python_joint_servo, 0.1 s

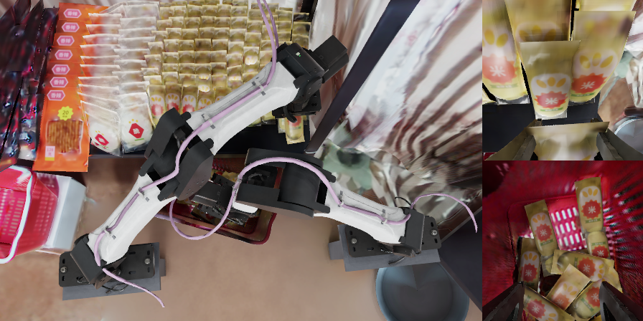R joints 70 149 65 21 11 7, 177 95 -177, 32 36 -88, 85 -51 10, 54. L joints -56 147 137 -70 -5 -55, 309 -128 66, 17 -11 -98, -3 -99 10, 34. Camera -25 25 840, 27 -3 -96, -10 -100 0
right.servo_j([1.223, 2.604, 1.139, 0.364, 0.184, 0.127])
right.gripper.move(0.054)
left.servo_j([-0.984, 2.558, 2.398, -1.228, -0.079, -0.954])
left.gripper.move(0.034)

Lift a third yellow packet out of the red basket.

right.servo_j([1.196, 2.747, 1.304, 0.324, 0.026, -0.023])
left.servo_j([-0.993, 2.551, 2.403, -1.190, -0.113, -0.972])
left.gripper.move(0.033)
